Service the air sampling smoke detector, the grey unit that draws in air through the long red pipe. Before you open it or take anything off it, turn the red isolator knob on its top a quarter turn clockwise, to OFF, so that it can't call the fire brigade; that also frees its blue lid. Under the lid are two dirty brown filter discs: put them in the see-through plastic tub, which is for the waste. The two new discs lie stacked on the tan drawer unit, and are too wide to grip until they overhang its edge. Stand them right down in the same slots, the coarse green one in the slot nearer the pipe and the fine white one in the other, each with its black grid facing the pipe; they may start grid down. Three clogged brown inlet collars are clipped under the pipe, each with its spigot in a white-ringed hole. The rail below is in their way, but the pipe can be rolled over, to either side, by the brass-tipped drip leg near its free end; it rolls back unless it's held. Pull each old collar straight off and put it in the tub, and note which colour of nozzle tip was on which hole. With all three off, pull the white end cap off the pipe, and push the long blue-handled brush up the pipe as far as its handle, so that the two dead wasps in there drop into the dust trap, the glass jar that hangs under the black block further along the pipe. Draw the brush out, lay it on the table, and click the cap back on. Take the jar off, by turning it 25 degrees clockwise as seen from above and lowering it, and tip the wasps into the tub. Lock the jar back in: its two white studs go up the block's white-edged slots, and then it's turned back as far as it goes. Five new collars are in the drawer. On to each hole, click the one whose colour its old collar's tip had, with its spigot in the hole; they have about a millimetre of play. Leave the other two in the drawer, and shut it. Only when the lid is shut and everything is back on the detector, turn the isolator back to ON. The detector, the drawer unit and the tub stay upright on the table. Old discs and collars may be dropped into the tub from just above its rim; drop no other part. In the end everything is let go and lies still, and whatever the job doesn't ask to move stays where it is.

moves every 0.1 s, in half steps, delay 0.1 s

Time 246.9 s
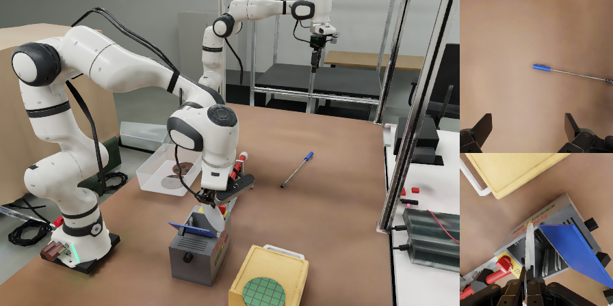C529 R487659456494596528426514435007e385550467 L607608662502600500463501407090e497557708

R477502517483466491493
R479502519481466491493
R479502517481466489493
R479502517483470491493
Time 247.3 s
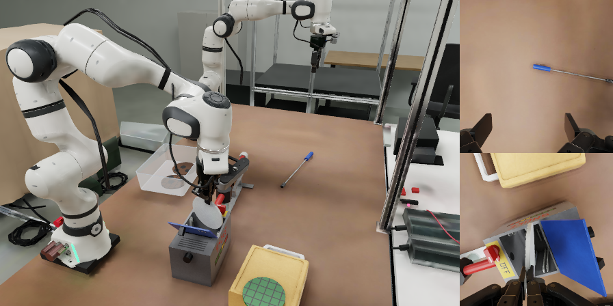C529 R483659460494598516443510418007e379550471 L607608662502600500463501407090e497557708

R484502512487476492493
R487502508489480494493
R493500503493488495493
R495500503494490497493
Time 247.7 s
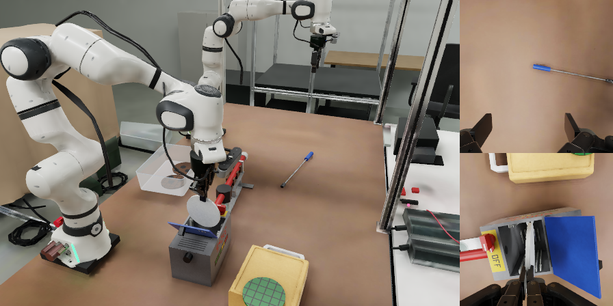C529 R479660463497600507459505409007e371550475 L607608662502600500463501407090e497557708

R495500503493486495493
R491500507491484495493
R489498508491486495493
R491500503492488497493
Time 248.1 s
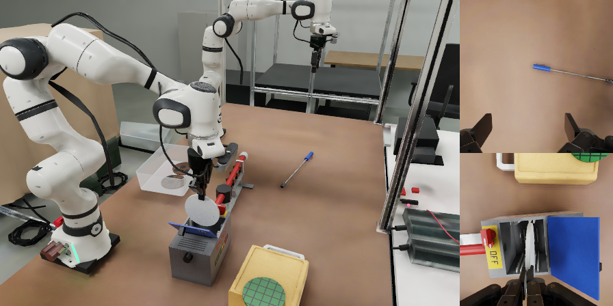C529 R477660465499600502468502405007e368551477 L607608662502600500463501407090e497557708

R500502500496492497493
hold
R503498496
hold
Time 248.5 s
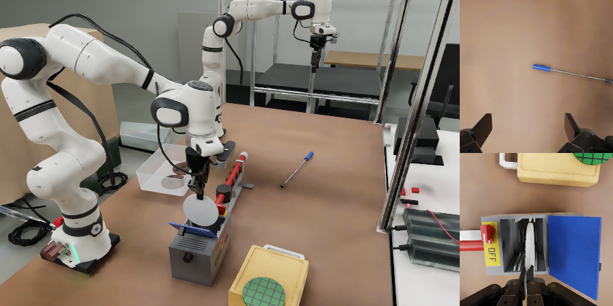C529 R477660465500600501471501404007e366551477 L607608662502600500463501407090e497557708

hold
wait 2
R498526498
R498552498504500499493
R500570500
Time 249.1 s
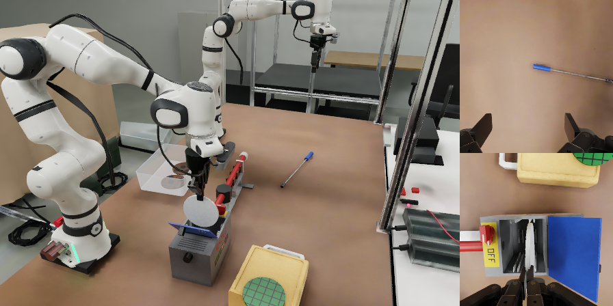C529 R476664465500600501471501404007e368551477 L607608662502600500463501407090e497557708

R504566501
R504560503
R502562502
R502564500
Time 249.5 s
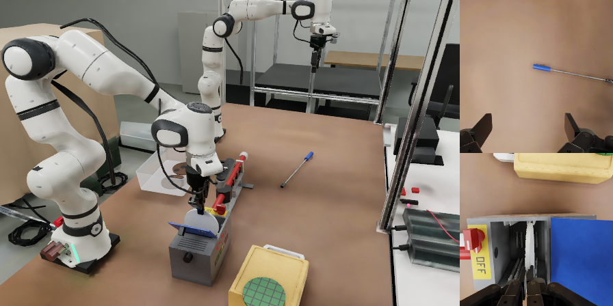C529 R476678465501600503471503404007e375550474 L607608662502600500463501407090e497557708

R502558500
R502538500
R502528500
R502526502
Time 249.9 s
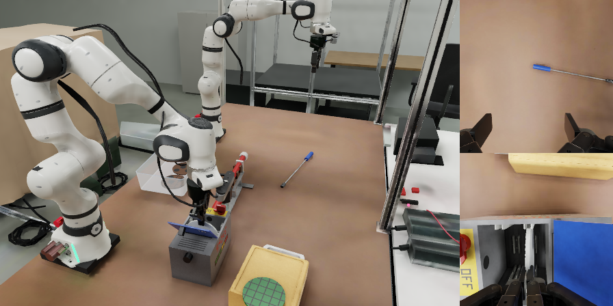C529 R477686465501600503471503404007e381550471 L607608662502600500463501407090e497557708

R502530502
R502526500
R502512498
R500510500
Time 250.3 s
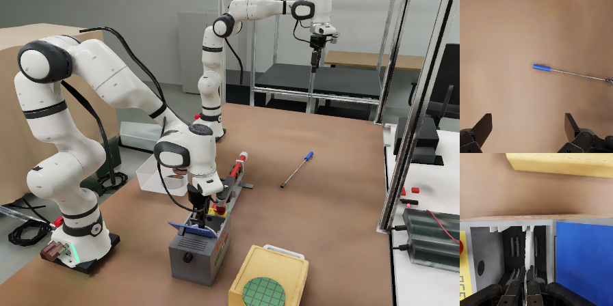C529 R477691465501600503471503404007e385550470 L607608662502600500463501407090e497557708

R500514500
R500518500
R502518500
R502514500
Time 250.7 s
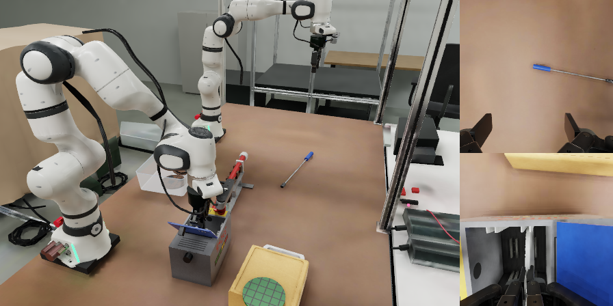C529 R476694465501600503471503404007e387550469 L607608662502600500463501407090e497557708

R502510500
R502504500
hold
hold
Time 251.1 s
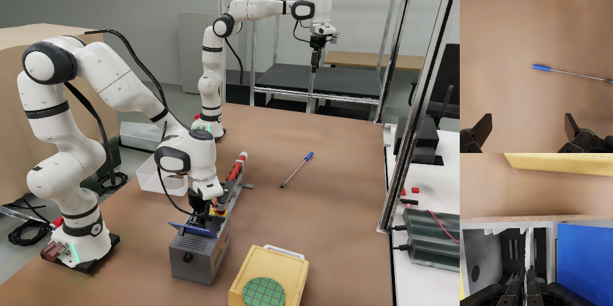C529 R477695465501600503471503404007e388550469 L607608662502600500463501407090e497557708

hold
hold
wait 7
R498502500500500500514
R498502500500500500513
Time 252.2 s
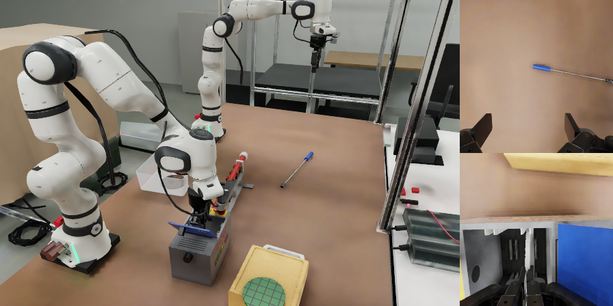C529 R477695465501600502471503404007e387550469 L607608662502600500463501407090e497557708

R498464500500500500513
R502422500
R506386499504500499500
R514386500510500500500
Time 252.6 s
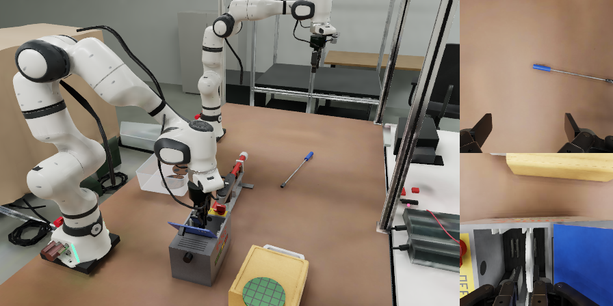C529 R478682465502600502471503404020e381550471 L607608662502600500463501407090e497557708

R528414490516500498500
R537432485521500497500
R540460474521498493500
R542474464521498493500
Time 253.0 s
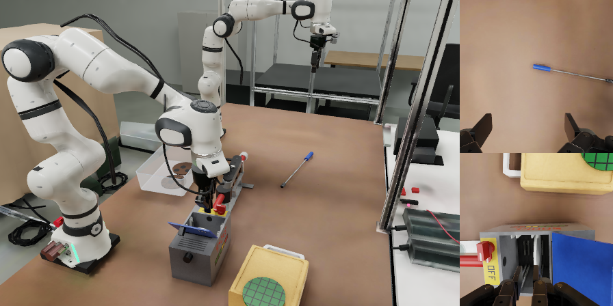C529 R485667460505599515471516406020e378550470 L607608662502600500463501407090e497557708

R541490458521500495500
R541494456523498495500
R541494456521498493500
R542496454521498493500
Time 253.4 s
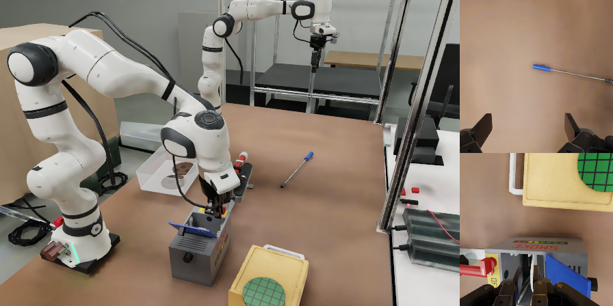C529 R494667450510595529472530409020e387550463 L607608662502600500463501407090e497557708

R539498455521498493500
R539500455521500493500
R536502453521500493500
R534502453521500493500
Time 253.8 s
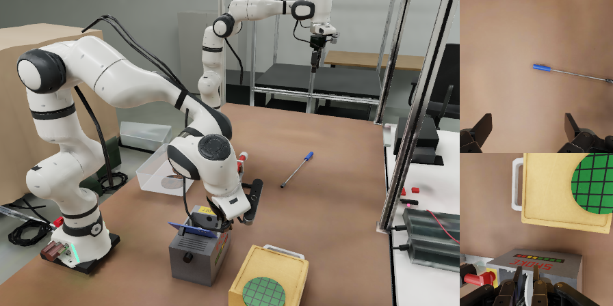C529 R501668440513591540473542414020e397552456 L607608662502600500463501407090e497557708

R532506450524502491500
R530510448524502490500
R526514449524502490514
R524514449522504489514
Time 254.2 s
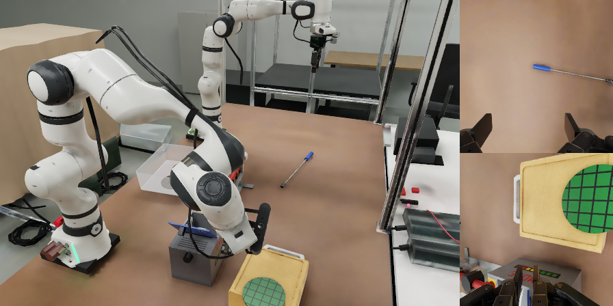C529 R508672427520581555473559424023e408558446 L607608662502600500463501407090e497557708

R520516450522506489511
R516516450522506489500
R514520450522504489500
R514522450522506489500
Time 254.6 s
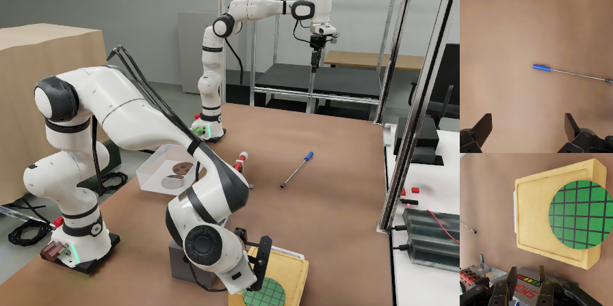C529 R510678415528570565474571435034e416566435 L607608662502600500463501407090e497557708

R512524451522508487500
R508522451520508487500
R508522449520506489500
R510522449522506489500
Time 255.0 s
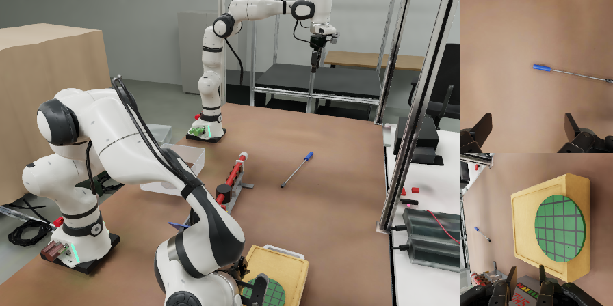C529 R511686404537558573475582448034e420575424 L607608662502600500463501407090e497557708

R509510471513504492500
R506508475509504491500
R510500477509504491500
R507510469513504492500
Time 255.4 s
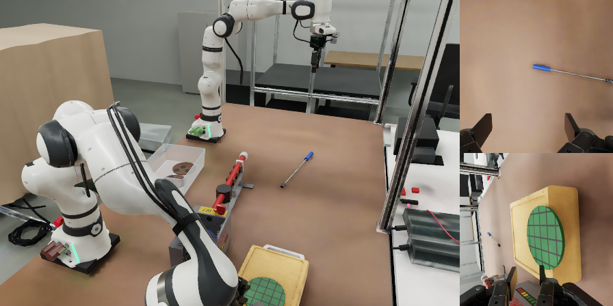C529 R512690398542550576477587456034e422583416 L607608662502600500463501407090e497557708

R501508478509502493500
R508496487505500495500
R511490492505500495500
R506500485507502495500
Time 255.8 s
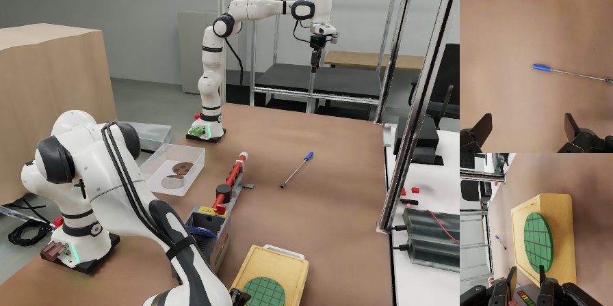C529 R512693393545544578479590462034e423590411 L607608662502600500463501407090e497557708

R502504484507502495500
R506496489505502495500
R507492491
R506496489505502497500
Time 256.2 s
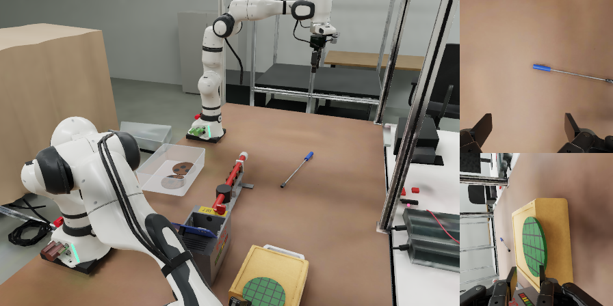C529 R512695391547540579479592466034e423594408 L607608662502600500463501407090e497557708

R504496490507500497500
R505492495
R504490499
R506486501
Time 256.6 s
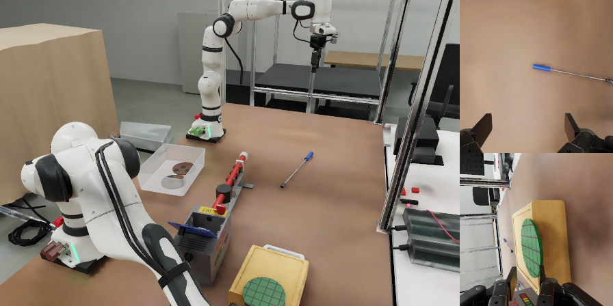C529 R512696389548537579480593469034e423597406 L607608662502600500463501407090e497557708

R504488503
R504490503
R502490502
R502492500
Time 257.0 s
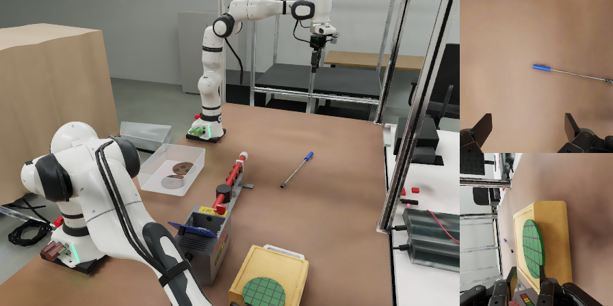C529 R513695389548537579480593468034e423597406 L607608662502600500463501407090e497557708

R500496500
hold
hold
R505516505514500490500
R508532511527500482500
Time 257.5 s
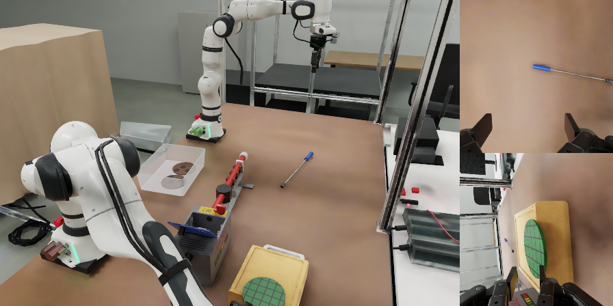C529 R513694390548534581482594471034e422601404 L607608662502600500463501407090e497557708

R510550512534502479500
R511546508531500481500
R521524519523498485500
R526520526518498489500
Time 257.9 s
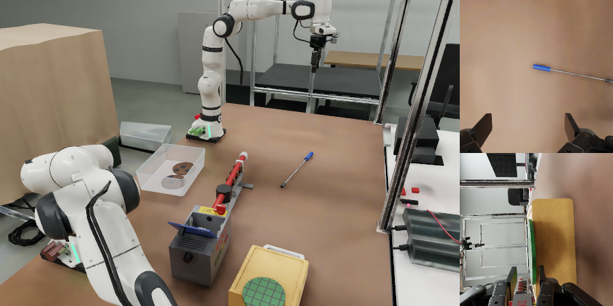C529 R515704394552508585496600494034e422617398 L607608662502600500463501407090e497557708

R527510533509500495500
R524502530
R515496519
R507498509
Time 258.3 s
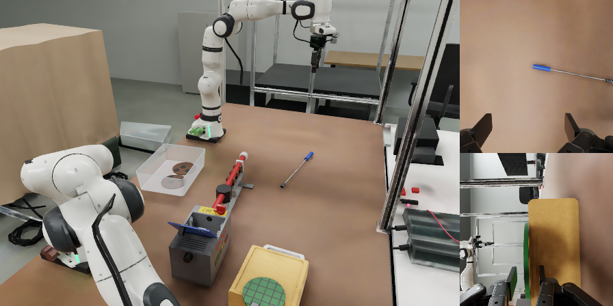C529 R520705400551503586498600497034e424623398 L607608662502600500463501407090e497557708

R498502498500502498466
R499502496500502498466
R500500498500500500469
R502500500500500500479
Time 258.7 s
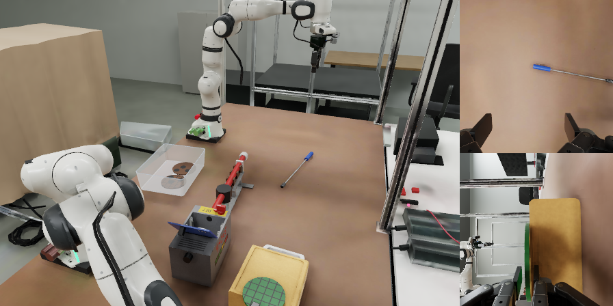C529 R519705400552503585498600497016e424622398 L607608662502600500463501407090e497557708

R502500500500500500489
R500502500500500500493
R500480500495500503493
R500456500489500506493
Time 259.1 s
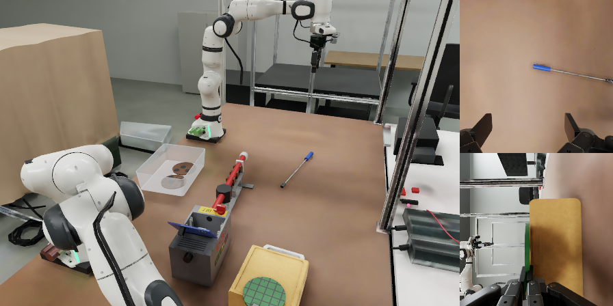C529 R519705400552504585498600497007e424620399 L607608662502600500463501407090e497557708

R500440502487500508493
R497442504487500508493
R495478503493500505493
R496498501
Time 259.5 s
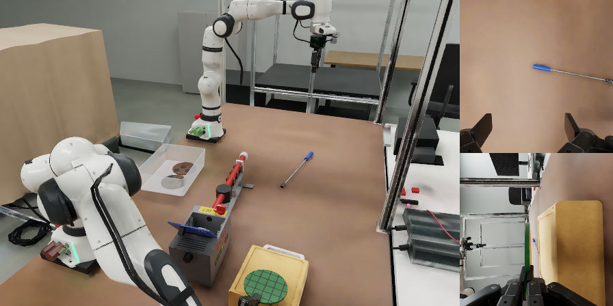C529 R520693400551514585493599488007e423607402 L607608662502600500463501407090e497557708

R498506502
hold
hold
hold
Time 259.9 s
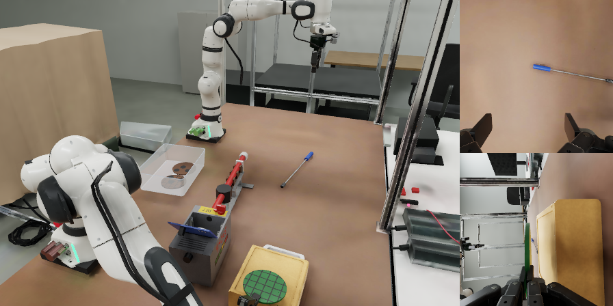C529 R519694400551514585493599488007e423606402 L607608662502600500463501407090e497557708

hold
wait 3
R493482519491498505493
R486464538483494507493
R482450552474490510493
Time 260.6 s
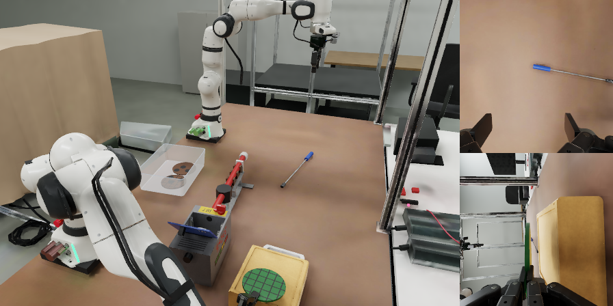C529 R518691403549520585491598483007e423599406 L607608662502600500463501407090e497557708

R482456550476492510493
R479466545478494511493
R477466545478492511493
R479458545476492510493
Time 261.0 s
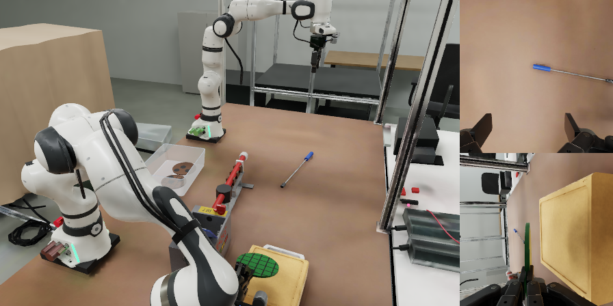C529 R515682412543535583486594468007e421582417 L607608662502600500463501407090e497557708

R483458546476492510493
R479464545478492511493
R479464545478492511493
R479466545476494510493
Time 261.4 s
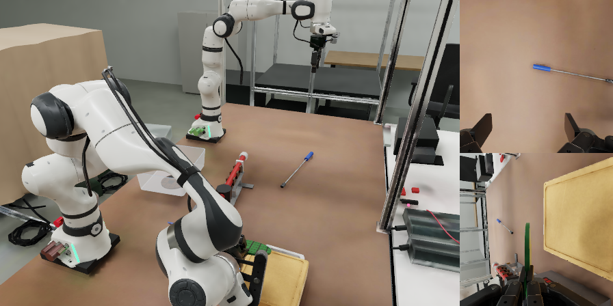C529 R511672423533553578481585450007e414567432 L607608662502600500463501407090e497557708

R477466547474494510493
R474470551474494512493
R472474550474494512493
R472478550472494512493
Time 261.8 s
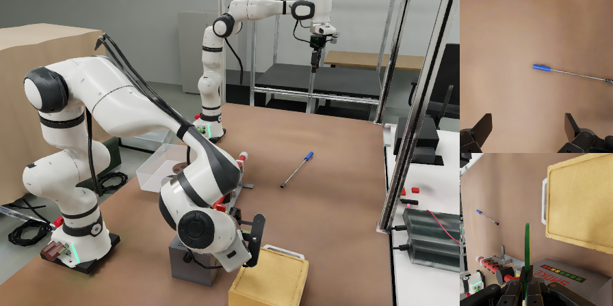C529 R506664434525569568478572435007e405557445 L607608662502600500463501407090e497557708

R470480550472496510493
R470484550470496510493
R468486552470496510493
R468490552470498512493
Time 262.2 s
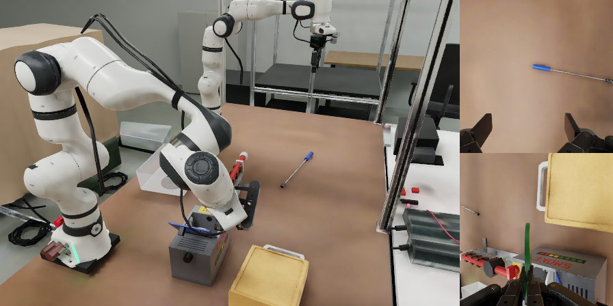C529 R499660445517583553476556421007e393552458 L607608662502600500463501407090e497557708

R466494551470500512493
R464500549468500509493
R466502549469500507493
R466504549469500507493
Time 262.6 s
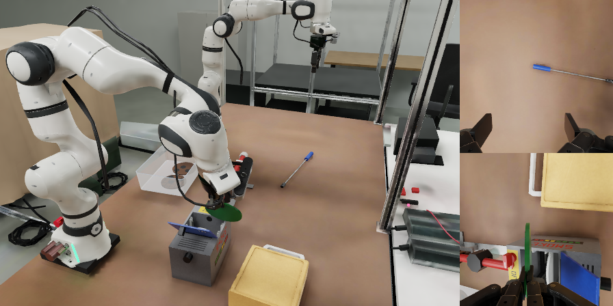C529 R492659457511594534472535411007e382550468 L607608662502600500463501407090e497557708

R466504549470500510493
R482502526483500505493
R487500520485500504493
R483502518483500503493
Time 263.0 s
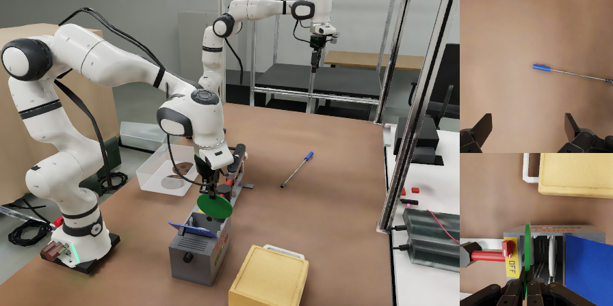C529 R487659465506598520471521407007e374550474 L607608662502600500463501407090e497557708

R476502535479498505493
R488498523488500502493
R493500507490500502493
R495502505490500502493
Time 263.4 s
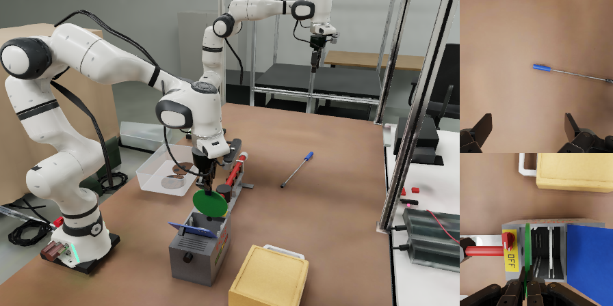C529 R483659470503599511471511405007e370551477 L607608662502600500463501407090e497557708

R493500517490500502493
R494498513492500501493
R493500505491498503493
R495500507491498503493
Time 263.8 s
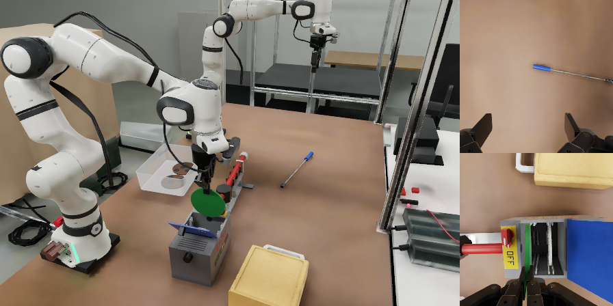C529 R481660473502600505470505405007e369551478 L607608662502600500463501407090e497557708

R494498511492500501493
R496496510494500501493
R497498504
hold
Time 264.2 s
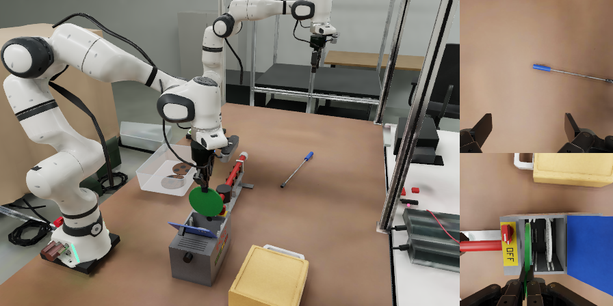C529 R480660475500600501471501404007e368551479 L607608662502600500463501407090e497557708

R505500497
R505500497
hold
hold
